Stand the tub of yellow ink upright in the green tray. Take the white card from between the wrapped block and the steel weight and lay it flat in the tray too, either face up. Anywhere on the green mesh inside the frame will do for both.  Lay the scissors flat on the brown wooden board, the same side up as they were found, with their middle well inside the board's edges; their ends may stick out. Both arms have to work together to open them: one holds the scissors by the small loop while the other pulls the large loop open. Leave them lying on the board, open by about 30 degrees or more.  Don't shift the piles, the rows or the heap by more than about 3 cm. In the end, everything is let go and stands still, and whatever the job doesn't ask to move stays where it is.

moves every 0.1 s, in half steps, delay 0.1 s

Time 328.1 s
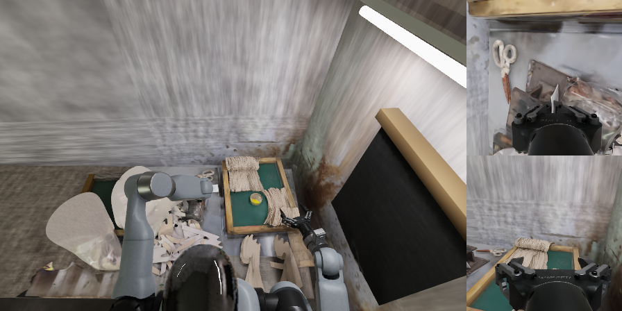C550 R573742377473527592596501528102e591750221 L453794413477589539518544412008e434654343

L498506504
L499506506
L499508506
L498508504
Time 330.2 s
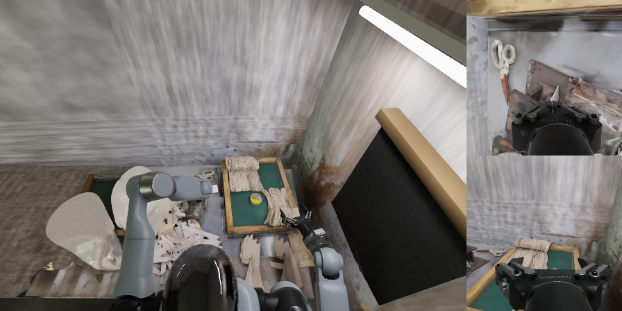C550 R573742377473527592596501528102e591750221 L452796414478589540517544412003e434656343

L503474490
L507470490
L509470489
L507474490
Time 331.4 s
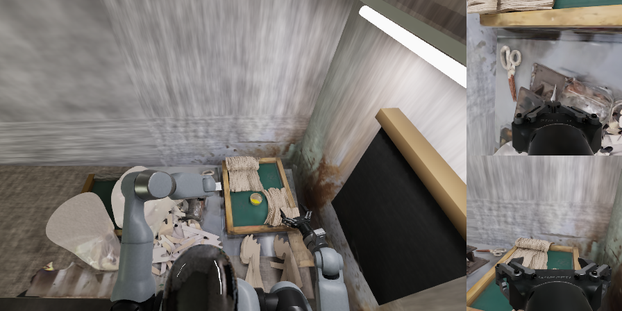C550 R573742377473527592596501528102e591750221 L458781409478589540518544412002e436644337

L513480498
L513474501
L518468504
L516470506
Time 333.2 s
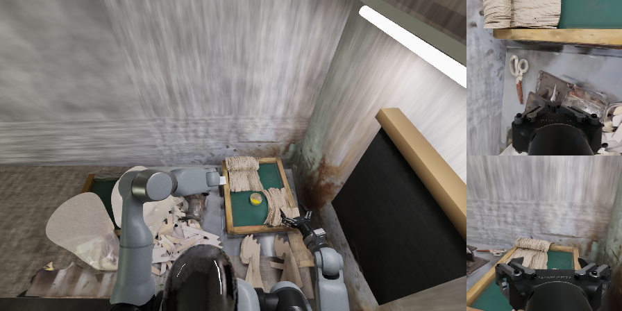C550 R573742377473527592596501528102e591750221 L464770409480590540518543412002e439637332

hold
L500500503503502500499e500500500
L501502512504506502499e498502501
L506506518507514503499e496508505
L511510529511522502499e493510507
L517512534512528504499e491514511
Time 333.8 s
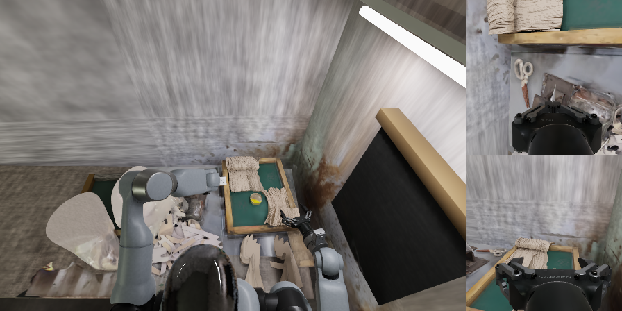C550 R573742377473527592596501528102e591750221 L465770413482587546511548413002e438638333

L524514537513532505499e490518514
L536514536517538503499e488520514
L549516531517544500499e488520514
L561520520516546501499e487524516
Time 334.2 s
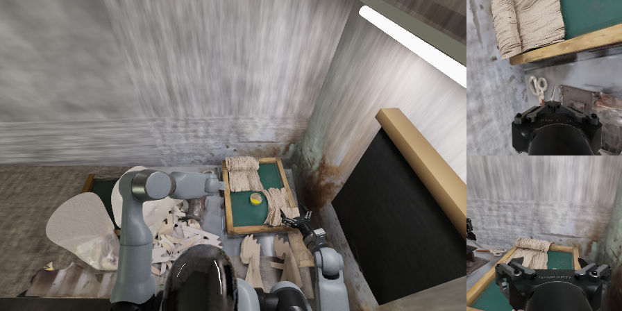C550 R573742377473527592596501528102e591750221 L473771423497579561483560422002e436642335

L571522511514550500499e487526516
L585524496512554496499e484526516
L589526481512554496499e484528516
L594528463511556495499e484528516
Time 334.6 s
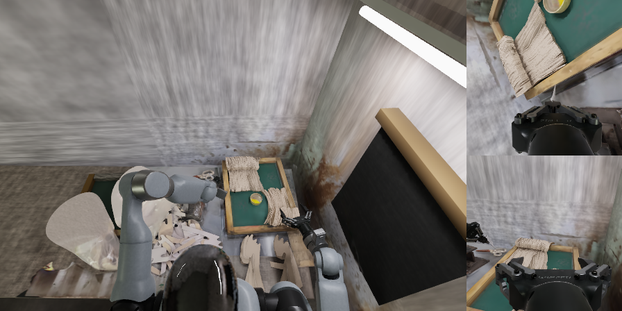C550 R573742377473527592596501528102e591750221 L490774425522571566456568441002e433647338

L599530442507556493499e486528515
L593530427504554492499e485528513
L588530413501554492499e485526513
L578528403499552491499e485526510
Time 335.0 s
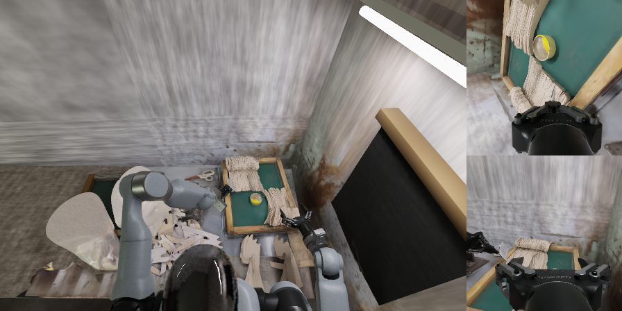C550 R573742377473527592596501528102e591750221 L508779414548567557441573464002e431652341

L567526398496546491499e485524510
L556524399494542492499e487524509
L546520403495538493499e490520507
L535516414495532493499e492518506
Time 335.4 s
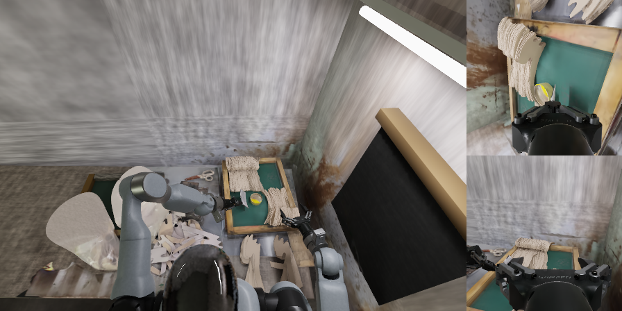C550 R573742377473527592596501528102e591750221 L522784392569564533436576486002e428656343

L525514425495526493499e492516506
L515510442497518495499e493512505
L509506464496512498499e497508502
L504504482496506498499e498504501
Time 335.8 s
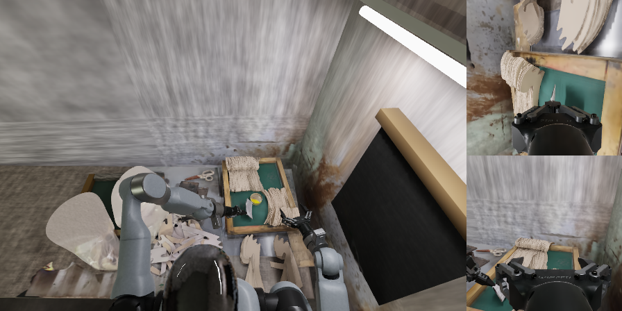C550 R573742377473527592596501528102e591750221 L526785381575563521437577494002e427658344

L501502494
hold
hold
hold
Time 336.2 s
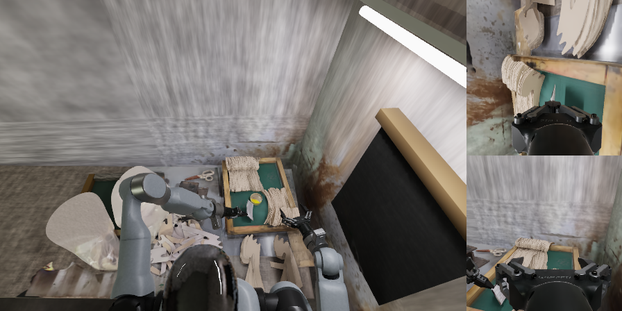C550 R573742377473527592596501528102e591750221 L527785380575562520437578494002e427659344

hold
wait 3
L500508500
L500516500
L498520501e467538509
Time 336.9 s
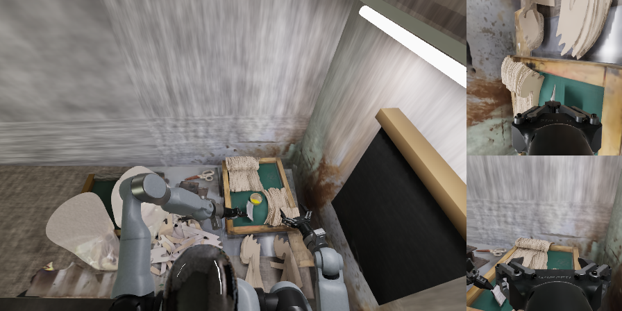C550 R573742377473527592596501528102e591750221 L526787380576562520438578493002e426661345

L500518503e455544510
L502510506
L505504504
L503506505e472526503
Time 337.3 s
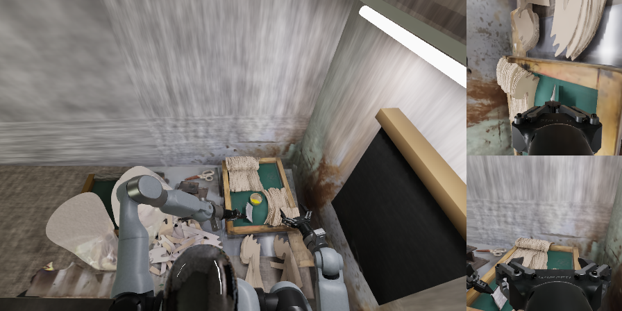C550 R573742377473527592596501528102e591750221 L526790380576562520437578493002e420667346

L502508503e465534503
L498500504502498499515
L497494502502498499515
L490486497500500500521
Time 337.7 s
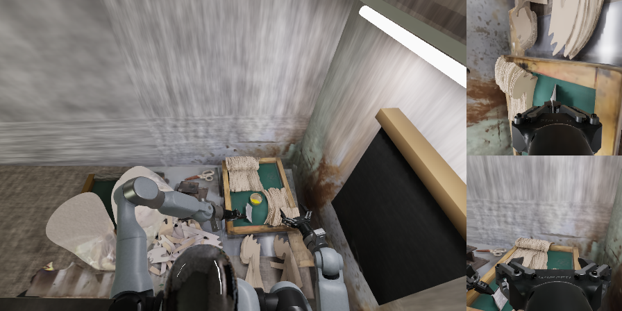C550 R573742377473527592596501528102e591750221 L526792380575562520437578494008e416670346

L483480497500500500513e461498491
L483474497500500500507e457498489
L491472494
L497468492
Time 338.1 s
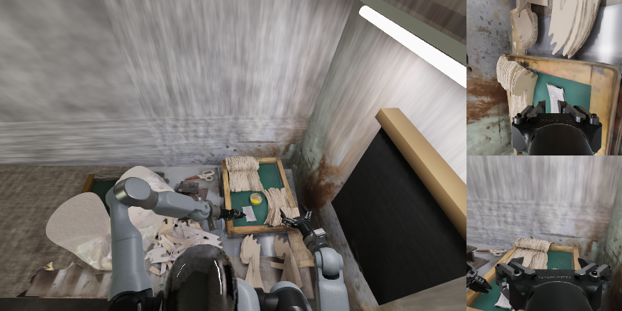C550 R573742377473527592596501528102e591750221 L522788380575563521437578493024e411669344

L493468497
L490470497
L492474496
L496484498
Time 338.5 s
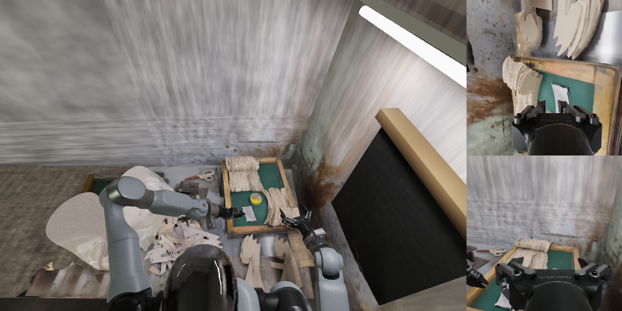C550 R573742377473527592596501528102e591750221 L521782379576562520437578494024e408665342

L500494497e490502497
Le492506499
hold
hold
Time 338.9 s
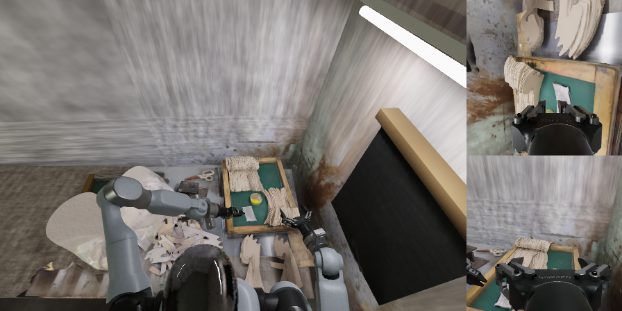C550 R573742377473527592596501528102e591750221 L520781379575562520437578494024e406665341

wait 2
L499500513500496500500e500502500
L492500545500486500500e498508501
L481500587497472500500e495516503
L468498628495460496500e493524505
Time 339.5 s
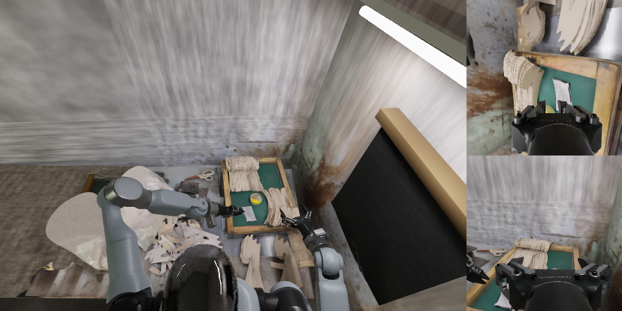C550 R573742377473527592596501528102e591750221 L519781386573563527438578486024e406667342

L450498658492450496500e492530506
L429500676489440495500e491536504
L410498684484434492500e489540505
L391504678479428488500e489544505
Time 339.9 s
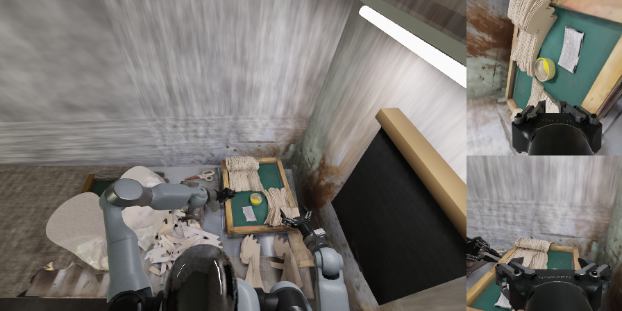C550 R573742377473527592596501528102e591750221 L506782418560564548454577455024e404674343

L374508668477424485500e488546504
L365514645472426481500e488546501
L359518623468428476500e487546499
L361518604467430472500e486546498
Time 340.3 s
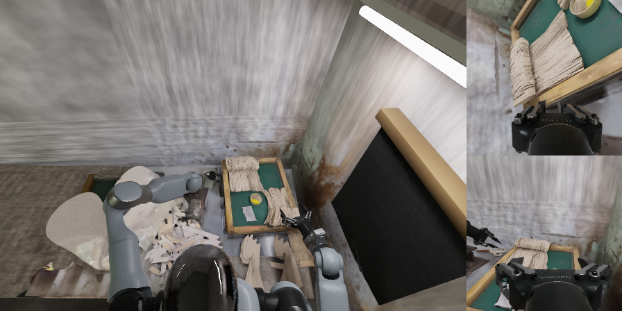C550 R573742377473527592596501528102e591750221 L481785446540570559497566425024e402683343

L370520580468434469500e488544496
L385518562471440466500e489540495
L399514547474448467500e489536495
L413512537478456469500e492532496
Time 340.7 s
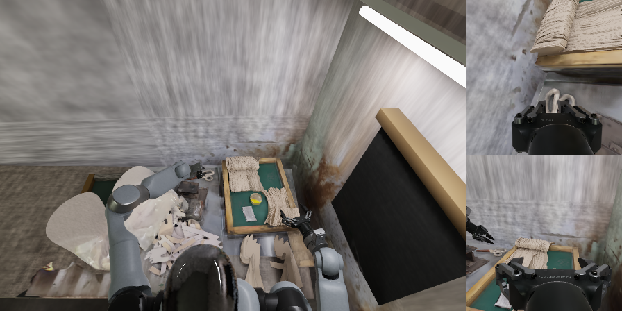C550 R573742377473527592596501528102e591750221 L459790458532575557544542421024e400691343

L430506530483464473500e492526496
L448504520488474479500e495520496
L468502513494484487500e496512498
L485500506498492497500e499506498
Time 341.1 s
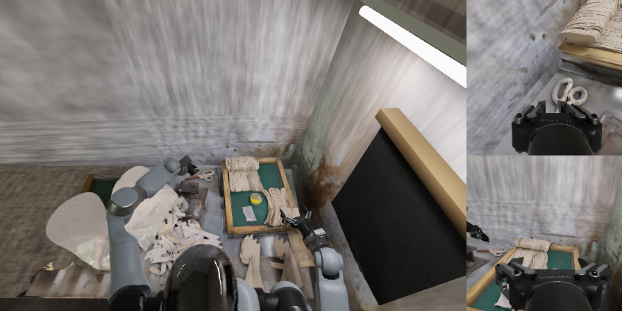C550 R573742377473527592596501528102e591750221 L449791462533576556564526428024e398695342

L496500501
hold
hold
hold
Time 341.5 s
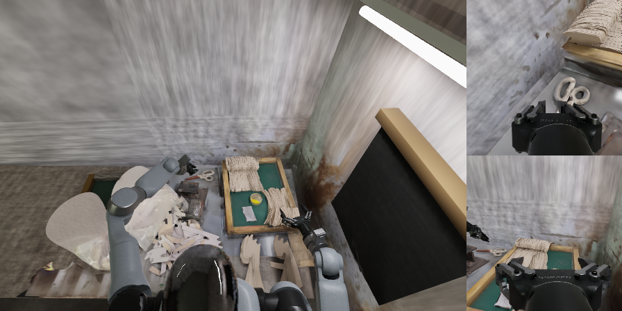C550 R573742377473527592596501528102e591750221 L449791462532576556565525428024e399696342

L503506500e507500503
L515524494497502500500e519500509
L530540491496502498500e536498516
L534548493496502498500e551496520
L528546497e558494523
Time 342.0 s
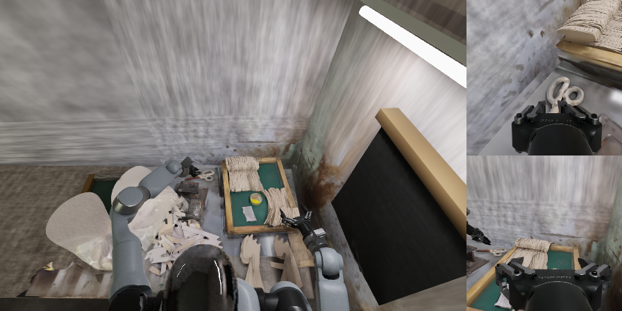C550 R573742377473527592596501528102e591750221 L455799460535577554565522427024e405695345

L519532509502500503500e558492520
L512520516506498505500e555492515
L507508520506498505500e545492512
L503500515e529496506
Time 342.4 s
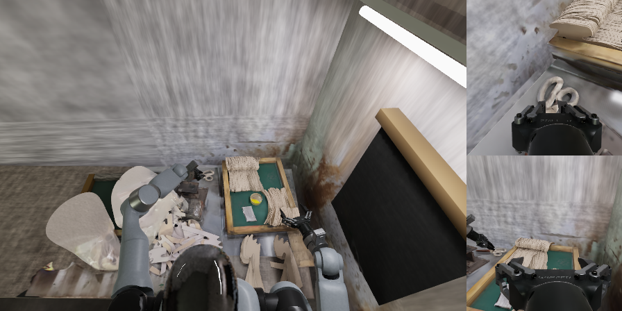C550 R573742377473527592596501528102e591750221 L459804461534576555565523428024e414694348

L496494512e512498504
L496492508
L499494506
L502494503
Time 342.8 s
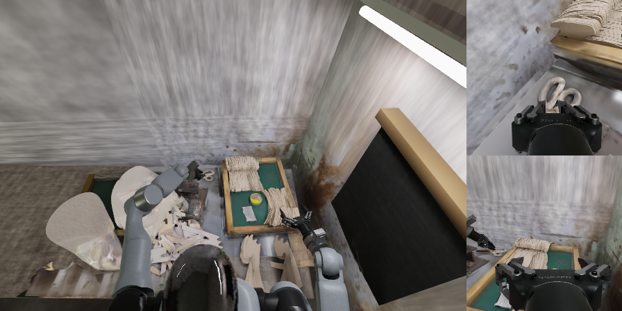C550 R573742377473527592596501528102e591750221 L459804462532576556565525428024e417694348

L502496503
L500496503
hold
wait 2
L503508505500500500476
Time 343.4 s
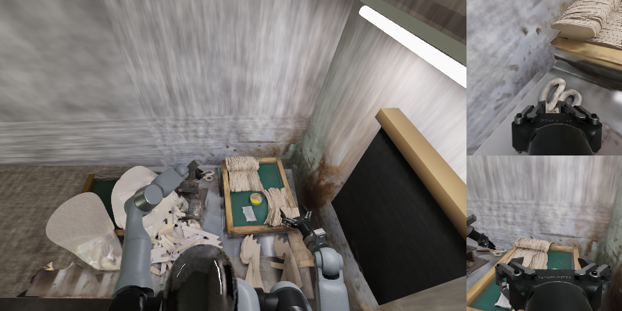C550 R573742377473527592596501528102e591750221 L459804462533576556565525428024e418695349

L505516511500500500476
L509524513500500500485
L508522514
L506518515
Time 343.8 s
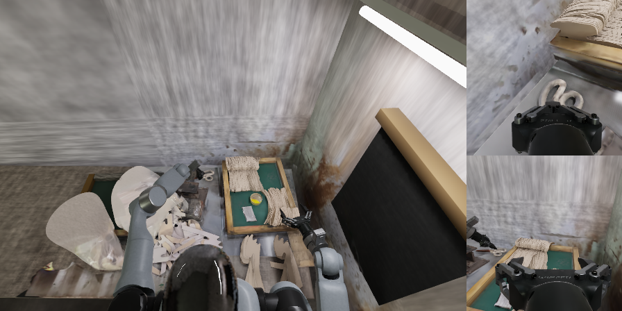C550 R573742377473527592596501528102e591750221 L461807465533576556564525428000e421700349

L503518515
L501516512
L502516506
L498514494496498505500
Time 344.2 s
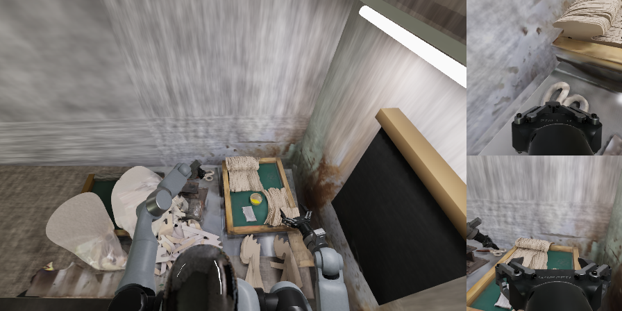C550 R573742377473527592596501528102e591750221 L462809468533575557565526428000e425704349

L494510485491498509500
L489510474486496515500
L485510469483494522500
L494510475489498515500
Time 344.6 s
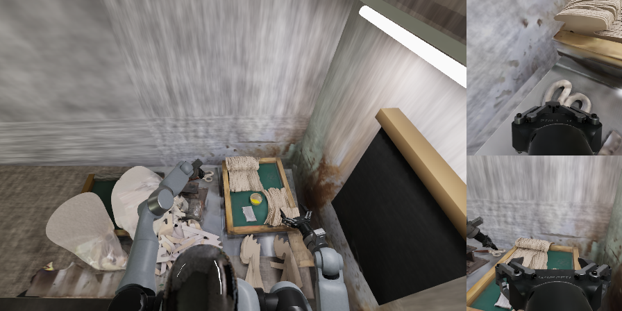C550 R573742377473527592596501528102e591750221 L459809465523582552565527429000e428702349

L496510473489498513500
L484510470484494519500
L491508474487496516500
L494508477490496514500
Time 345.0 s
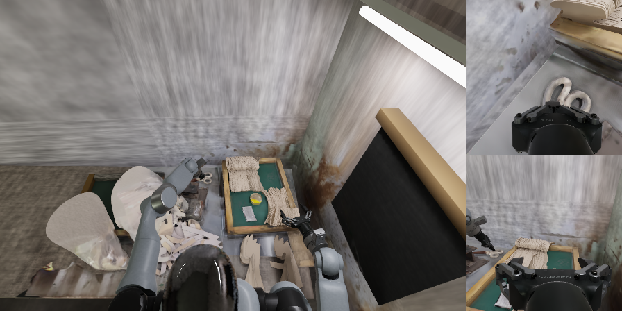C550 R573742377473527592596501528102e591750221 L458809461513588546564528429000e432699350

L485508476487496516500
L489508478488496514500
L494496485495498506500
L495486486
